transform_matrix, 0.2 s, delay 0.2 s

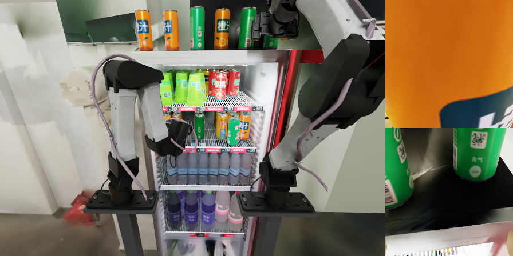R 261 -242 483, 94 -10 -33, -11 -99 -1, 79. L 309 123 73, 93 24 -26, 23 -97 -6, 55. Camera -413 -2 428, 92 3 -38, 3 -100 -1
right matrix: 0.325 -0.113 0.939 0.261 -0.047 -0.994 -0.103 -0.242 0.945 -0.010 -0.328 0.483; gripper: 0.079
left matrix: 0.270 0.232 0.935 0.309 0.007 -0.971 0.239 0.123 0.963 -0.058 -0.264 0.073; gripper: 0.055

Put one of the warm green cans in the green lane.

right matrix: 0.253 0.153 0.955 0.289 0.039 -0.988 0.148 -0.273 0.967 0.000 -0.256 0.497; gripper: 0.080
left matrix: 0.215 0.350 0.912 0.307 0.060 -0.937 0.345 0.145 0.975 -0.020 -0.222 0.087; gripper: 0.014
